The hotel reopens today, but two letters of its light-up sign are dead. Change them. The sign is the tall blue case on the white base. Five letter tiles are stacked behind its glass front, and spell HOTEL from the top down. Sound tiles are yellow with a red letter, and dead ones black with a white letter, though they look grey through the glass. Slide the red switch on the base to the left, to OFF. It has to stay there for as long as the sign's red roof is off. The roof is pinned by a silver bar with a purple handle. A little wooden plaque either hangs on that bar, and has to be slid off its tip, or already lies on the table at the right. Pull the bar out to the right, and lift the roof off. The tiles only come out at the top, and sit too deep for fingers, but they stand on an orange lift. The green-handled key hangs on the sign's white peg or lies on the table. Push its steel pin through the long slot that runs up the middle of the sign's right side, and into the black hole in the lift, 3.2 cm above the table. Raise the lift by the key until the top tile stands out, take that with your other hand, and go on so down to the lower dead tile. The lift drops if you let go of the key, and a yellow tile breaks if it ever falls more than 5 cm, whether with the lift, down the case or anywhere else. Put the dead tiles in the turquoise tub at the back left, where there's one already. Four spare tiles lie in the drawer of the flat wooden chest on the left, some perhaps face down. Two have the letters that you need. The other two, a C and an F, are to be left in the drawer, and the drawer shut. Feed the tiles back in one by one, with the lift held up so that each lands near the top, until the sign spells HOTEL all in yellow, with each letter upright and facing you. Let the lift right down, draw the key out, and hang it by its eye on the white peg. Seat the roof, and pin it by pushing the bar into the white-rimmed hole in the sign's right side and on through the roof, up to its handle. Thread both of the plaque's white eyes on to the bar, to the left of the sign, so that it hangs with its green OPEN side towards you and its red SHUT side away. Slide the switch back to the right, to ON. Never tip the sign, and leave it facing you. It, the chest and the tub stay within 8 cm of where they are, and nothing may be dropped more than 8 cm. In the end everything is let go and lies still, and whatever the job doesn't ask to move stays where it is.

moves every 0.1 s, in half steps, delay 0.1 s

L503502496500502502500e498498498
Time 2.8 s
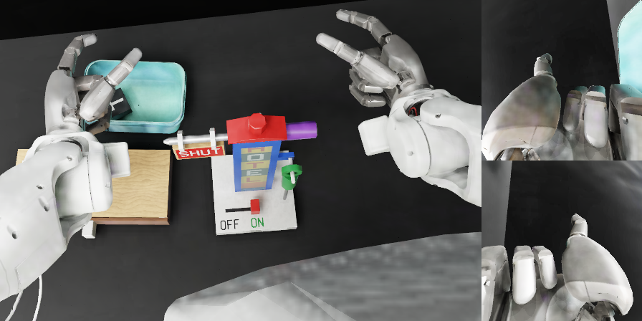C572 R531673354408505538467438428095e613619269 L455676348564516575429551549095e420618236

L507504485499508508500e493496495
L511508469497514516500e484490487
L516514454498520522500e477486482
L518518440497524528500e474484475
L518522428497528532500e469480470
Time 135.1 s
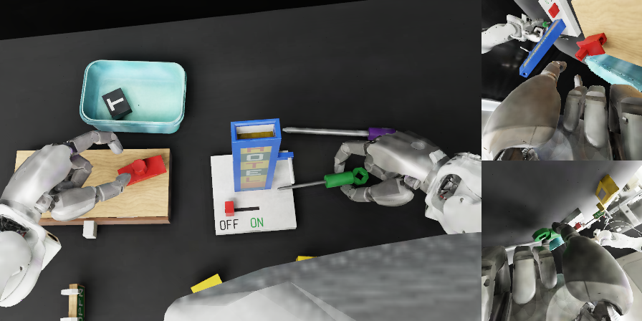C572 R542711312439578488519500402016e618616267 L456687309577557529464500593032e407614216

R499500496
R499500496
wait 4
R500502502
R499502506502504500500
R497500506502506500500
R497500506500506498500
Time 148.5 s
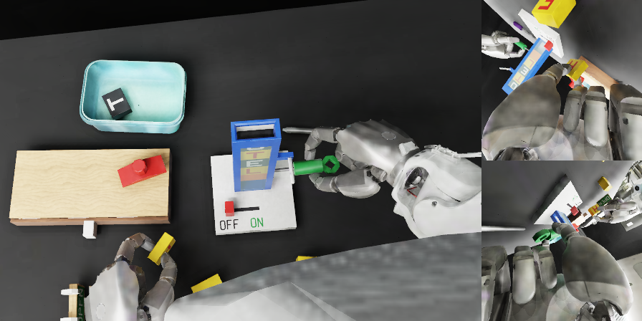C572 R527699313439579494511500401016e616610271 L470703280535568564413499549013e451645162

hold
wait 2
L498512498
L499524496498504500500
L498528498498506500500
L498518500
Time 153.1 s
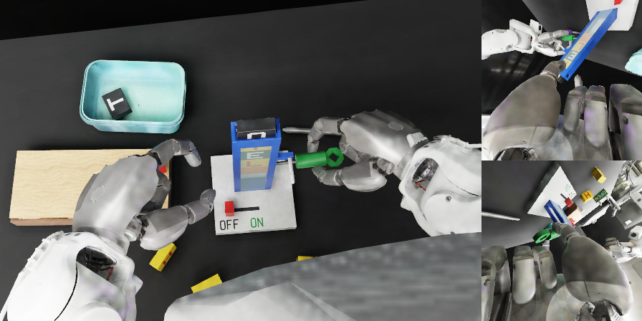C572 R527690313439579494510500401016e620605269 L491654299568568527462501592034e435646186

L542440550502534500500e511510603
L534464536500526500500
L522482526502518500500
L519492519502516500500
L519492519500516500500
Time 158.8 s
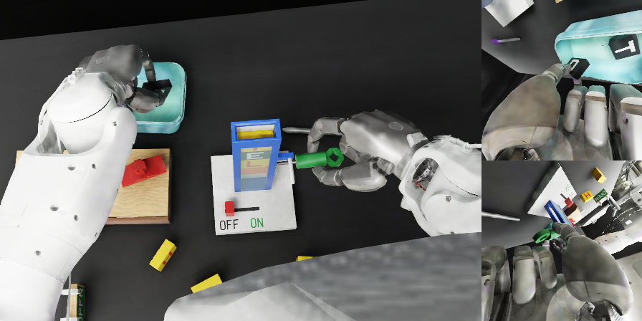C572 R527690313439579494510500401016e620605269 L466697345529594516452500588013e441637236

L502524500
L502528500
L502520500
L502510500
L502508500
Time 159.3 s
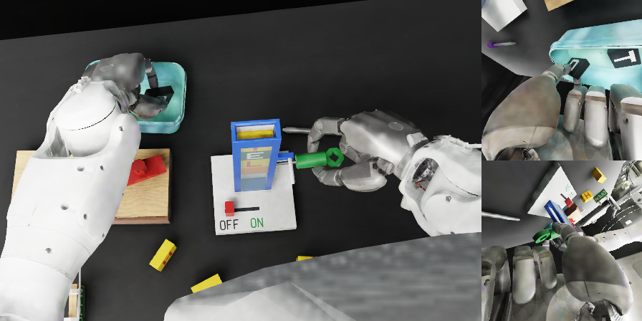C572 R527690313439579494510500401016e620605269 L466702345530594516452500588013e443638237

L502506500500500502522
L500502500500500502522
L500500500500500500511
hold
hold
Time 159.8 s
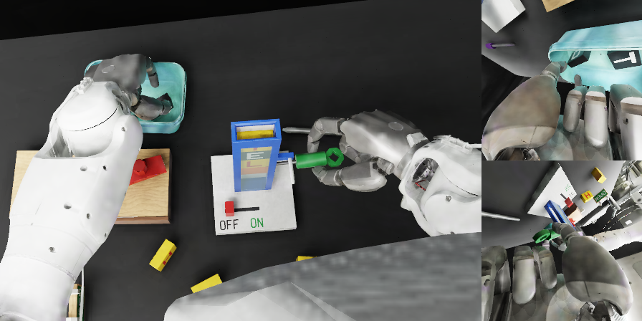C572 R527690313439579494510500401016e620605269 L466703345529594516452500588029e442638237

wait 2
L500474500
L500450500
L498442500
L498444498
L498468500
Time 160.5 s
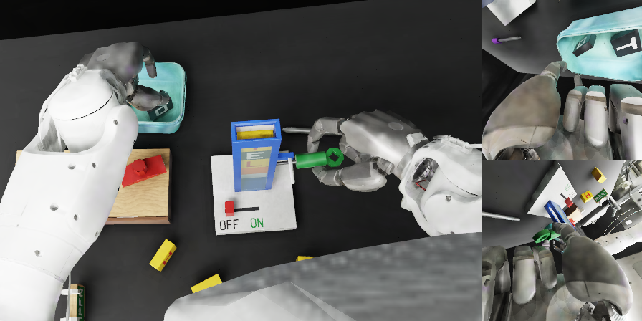C572 R527690313439579494510500401016e620605269 L466691345529594516452500588029e440637235

L498494500
hold
hold
R500482500
R500464500
R500456500
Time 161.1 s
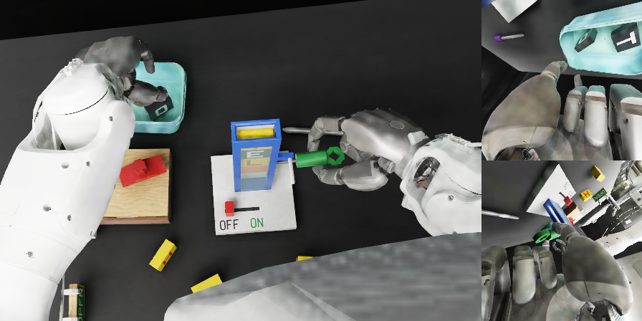C572 R527687313439579494510500401016e621604269 L466690345529594516452500588029e439637235

R500458500
R502476500
R502494500
hold
hold
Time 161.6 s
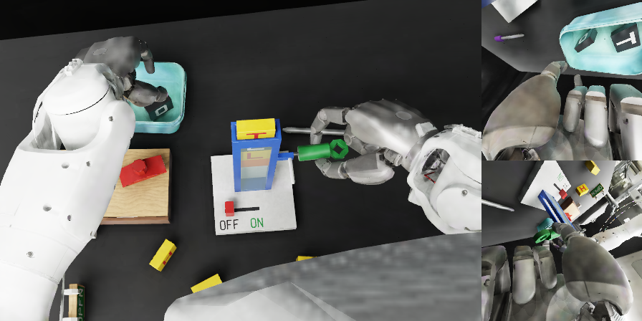C572 R527681313439579494510500401016e624601268 L466690345529594516452500588029e437637233

L520466479501508492505
L542432458505514485505
L543422452505514483500
L540422454505514483500
L540418456507514485500
L540418456505514485500
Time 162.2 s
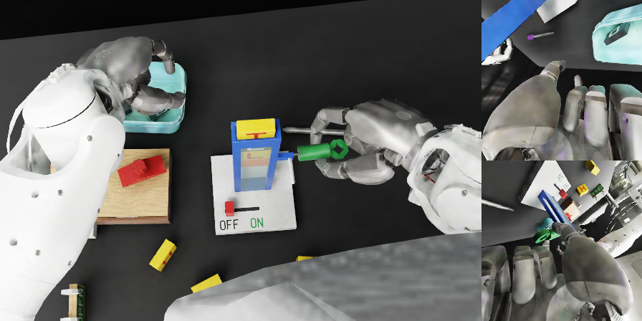C572 R527681313439579494510500401016e624601268 L478670334545588515465502593033e432638226

L542420454505514485500
L542420454505514483500
L547426451505516481500
L550430448507516481500e504514476
L535456461504512487500e507514481
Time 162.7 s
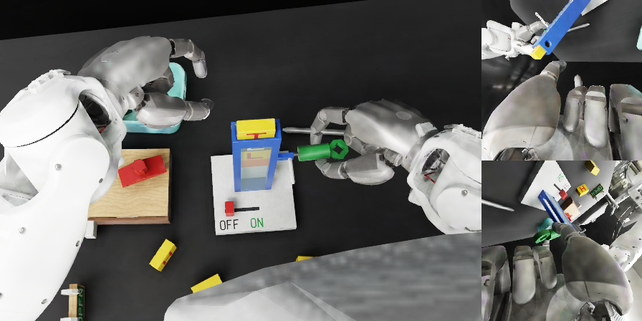C572 R527681313439579494510500401016e624601268 L490649321561578512479502598033e429639220

L524482478501508492500
L519488483503506494500
L517486483503504492500
L517486483503504492500
L510492490
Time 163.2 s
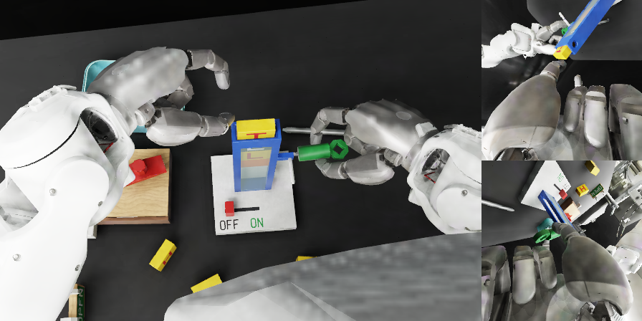C572 R527681313439579494511500401016e624601268 L496645315567573510485501599033e430641216

L512498490501504496500
L517500485501506492500
L521500481504508490500
L519500481503506492500
L516510487
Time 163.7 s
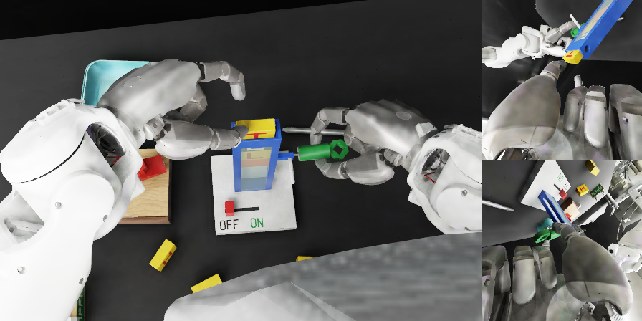C572 R527681313439579494511500401016e624601268 L500644311572569507490500599033e430642214

L515518492500502498500
L511512498
L508514499
L510520502
L510520502
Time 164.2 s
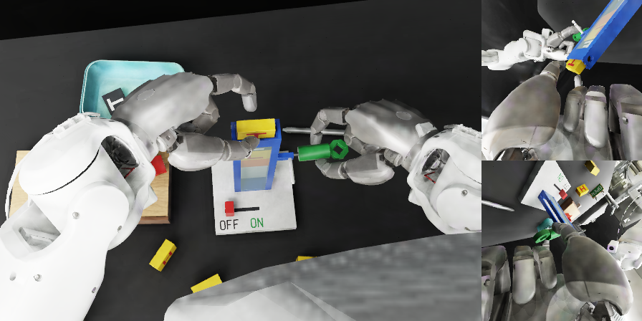C572 R527681313439579494511500401016e624601268 L503649310572569507491500600033e431643212

L506508501500500498475
L502502500500500498475
L500500500502500500491
hold
hold
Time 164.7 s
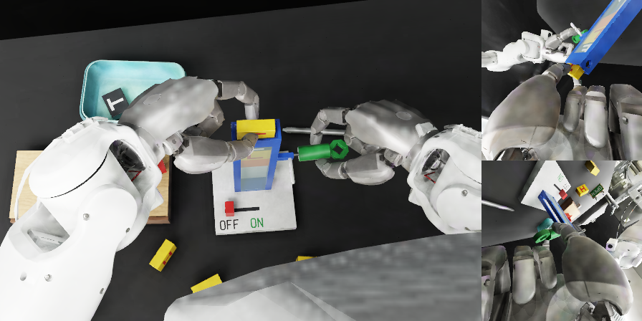C572 R527681313439579494510500401016e624601268 L504650311573568507491500600013e431643213

hold
L500482500
L500464500
L500452502
L500448502
L500468500
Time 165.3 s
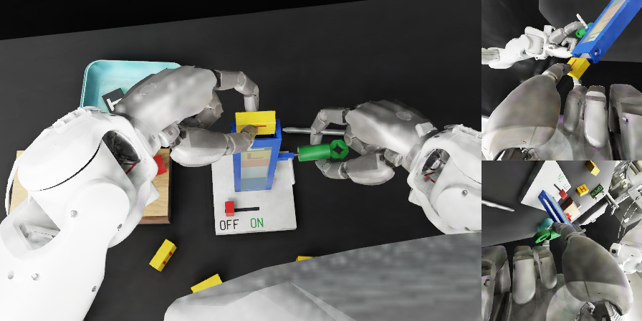C572 R527681313439579494510500401016e624601268 L504641311573568507491500600013e431643214

L500490500
hold
hold
L481504503500498500500e497500491
L430518506500492498500e489502468
L371536504500488498500e480500440
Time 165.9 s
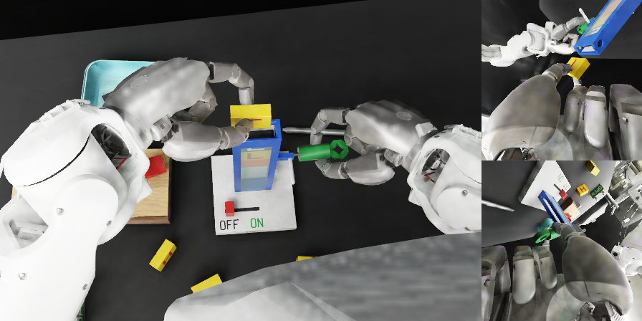C572 R527681313439579494510500401016e624601268 L497641311573568509488499599013e430642211

L335548492498486500500e474496427
L328546475498486502500e472490424
L353536467499490504500e477486433
L407522472499494504500e485490459
L464510488e495496483
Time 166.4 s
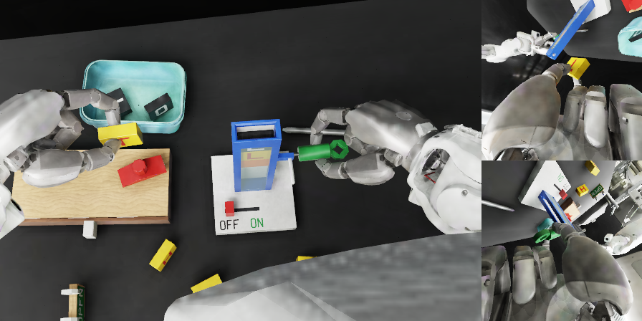C572 R527681313439579494510500401016e624601268 L459651306571569516478499598013e425641197

L494504497
hold
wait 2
L495510503498498498500e500500502
L486538512499496496500e500500502
L472572520501492494500e502500502
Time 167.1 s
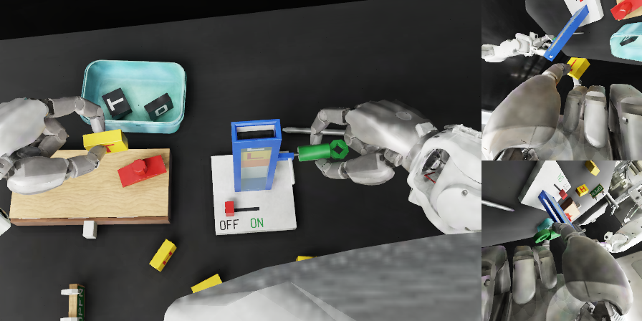C572 R527681313439579494510500401016e624601268 L457655307572568517476501597013e424640195

L460602520501488496500e502502502
L452622510500488498500e502500502
L450626496500488502500e502500502
L454618484499490506500e500500502
L463596479499496506500e500500502
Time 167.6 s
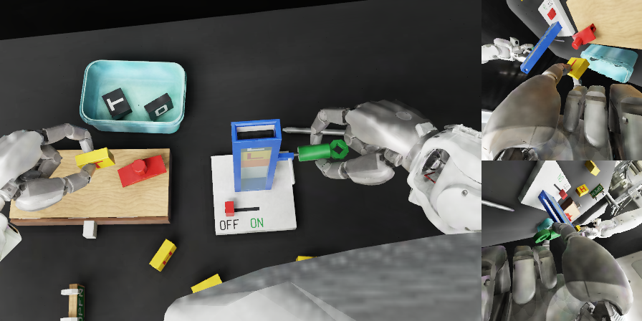C572 R527681313439579494510500401016e624601268 L445686308569568524466500594013e425641196

L476558486499498506500e502500502
L491520494e500500500
hold
hold
hold
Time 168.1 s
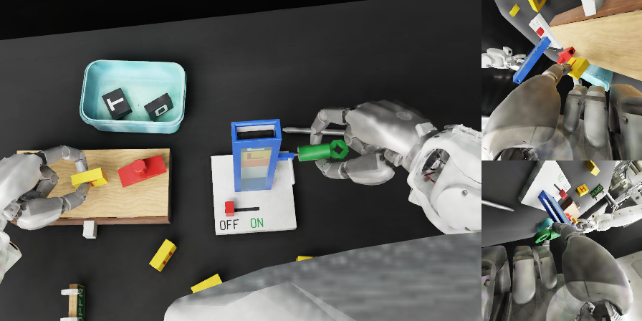C572 R527681313439579494510500401016e624601268 L442693306567570525466500594013e425641196

hold
L498512500
L498524500
L500526500500502500500
L502516502
L502514502
L500518500
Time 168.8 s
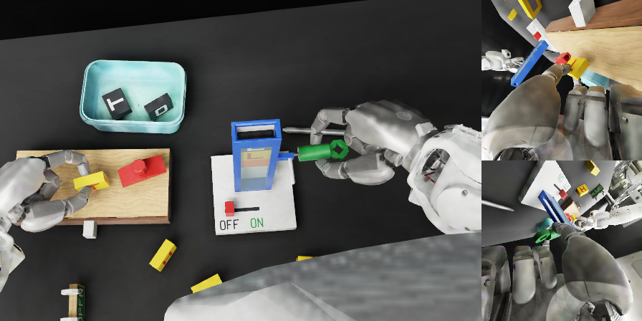C572 R527681313439579494510500401016e624601268 L442699306567570524466500594013e426641198

L500516500
L502510500e492494509
L502504500500500500522e491492505
L496500501500500500522
L500500500500500500511
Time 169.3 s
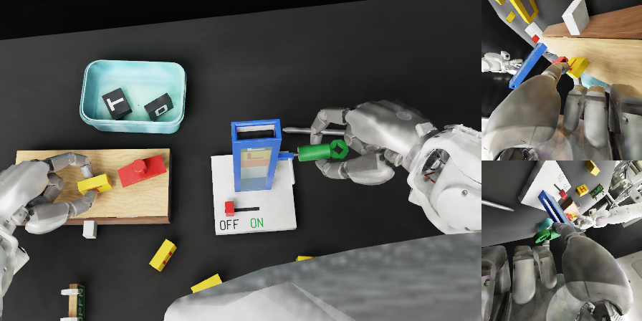C572 R527681313439579494510500401016e624601268 L442701306568570524466500594028e425641199

hold
hold
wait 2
L490480496
L483458495
L479452492
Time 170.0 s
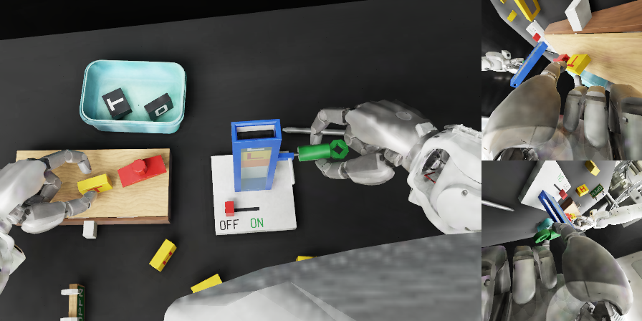C572 R527681313439579494510500401016e624601268 L441696306568569524466500594029e424640198

L479452490
L487474494
L496494497
hold
hold
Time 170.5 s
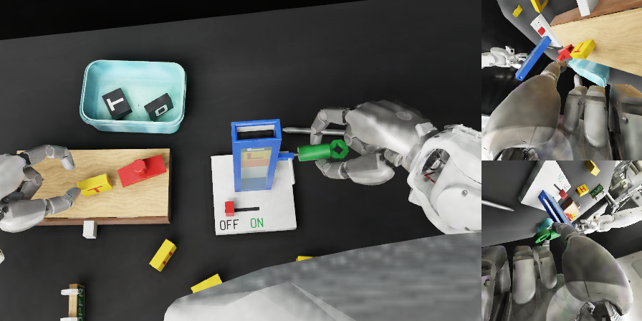C572 R527681313439579494510500401016e624600267 L438690304568570524466500594029e421637195

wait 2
R500482500
R500464500
R500458502
R500458502
R500474500
R500492500
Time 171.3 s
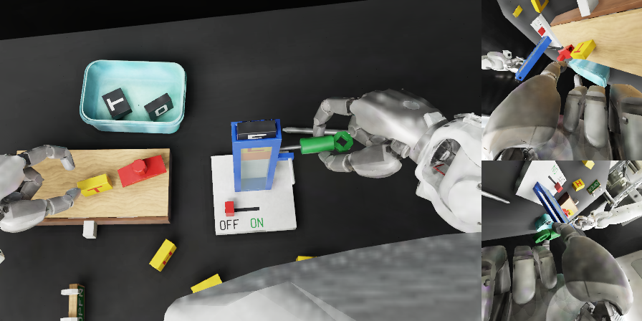C572 R527672313439579494511500401016e627597266 L438690304568570524466500594029e421637195

hold
hold
L509494508e501502504
L539476523501502496500e504504513
L576450539501506494500e506506521
L607426549501508494500e509508530
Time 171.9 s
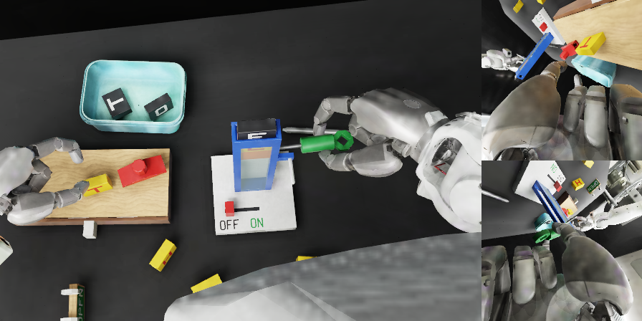C572 R527672313439579494511500401016e627597266 L446685309569568523468501595029e422638198

L632406547501512492500e510508536
L647396533501514494500e511506540
L649390517500516498500e513506543
L640392498500518500500e513504543
L629398483502520502500e513502541
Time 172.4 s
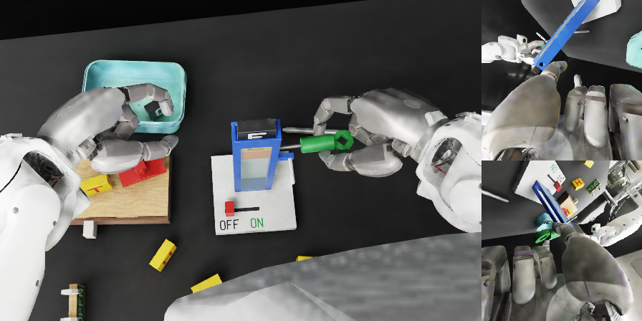C572 R527672313439579494511500401016e627597266 L484658315574566513481502598029e424639207

L606414473503518507500e512500537
L577436475503512505500e508500526
L543464483504508503500e506500515
L515486492e501500506
L504498499
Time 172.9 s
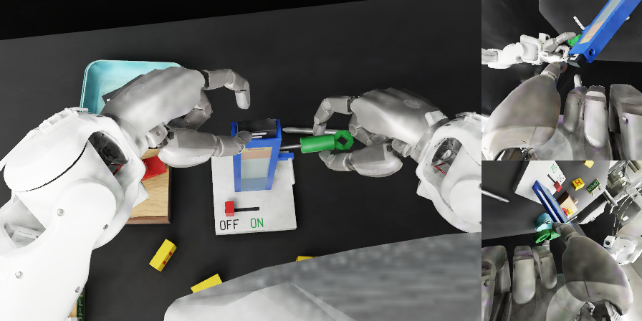C572 R527672313439579494511500401016e627597266 L501644310573568507491500600029e427640213

hold
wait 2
L504510503500498500505
L510520502500498500505
L508518499
L508516499
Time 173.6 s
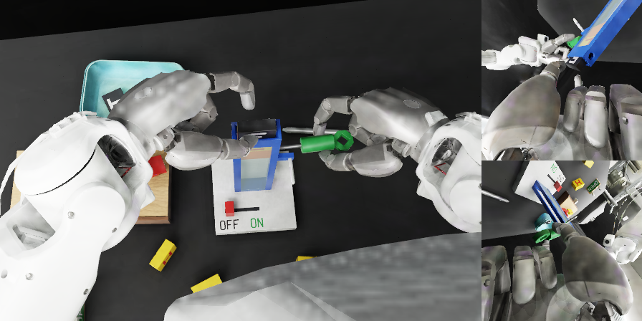C572 R527672313439579494511500401015e627597266 L502647310573568507490500600033e427640213

L510520502
L510520502
L504510501500502500475
L500502500500502500475
L500500500500500500490
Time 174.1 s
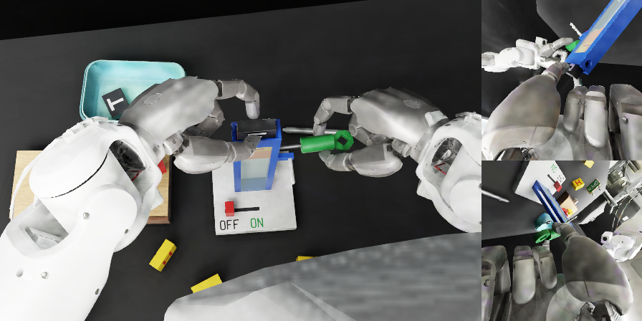C572 R527672313439579494511500401015e627597266 L504650311573568507491500600013e428641213

hold
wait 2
L500482500
L500464500
L500452500
L500448500
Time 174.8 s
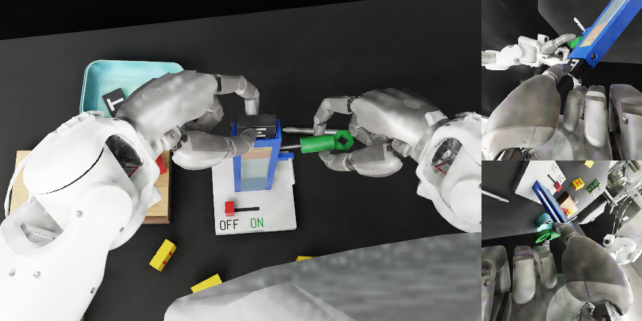C572 R527672313439579494510500401015e627597266 L504644311573568507491500600013e428640214

L500470500
L500492500
hold
hold
L497506506500498502500e502500502
L484520524497494504500e503500507
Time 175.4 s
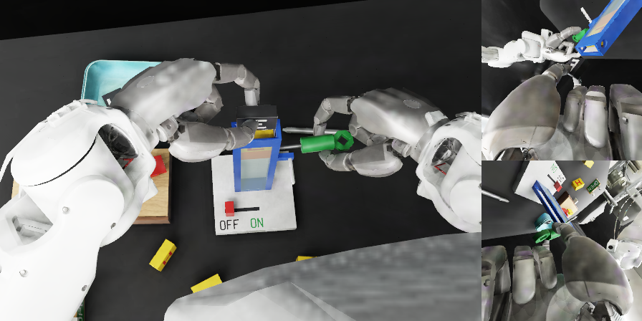C572 R527672313439579494510500401015e627597266 L503641311572569507490500600013e428640217

L465538549497488506500e506498515
L448554566498484510500e507498519
L432570576497480516500e508496524
L419582580495478517500e511494530
L410588578495478519500e513494533
